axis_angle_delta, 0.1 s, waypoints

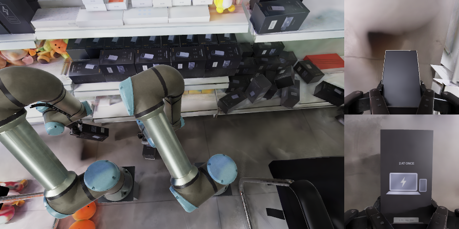R 315 100 100, 0 0 -100, 11 99 -1, 75. L 365 519 210, 2 -20 -98, 100 10 0, 58. Camera -156 -36 1267, 49 -2 -87, -5 -100 -1

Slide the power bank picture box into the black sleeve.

right position: -0.1 1.3 0.0; rotation: 0.00 -0.04 -1.00 8.8; gripper: 7.5
left position: -0.2 0.4 -0.9; rotation: -0.96 0.00 -0.27 4.2; gripper: 4.5
